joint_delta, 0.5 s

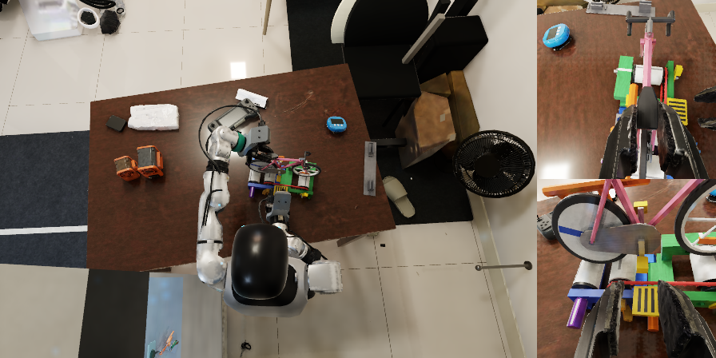R joints -13 -8 48 -35 31 29 -66, 269 -27 116, 94 1 -33, -6 -98 -20, 28. L joints -102 23 -89 83 -66 0 -92, 367 -3 198, -9 -81 -58, -99 11 0, 18. Camera 1 -12 1078, 31 2 -95, 1 -100 -1

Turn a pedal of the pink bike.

R451530450641498455531501 L500500500500500500500482
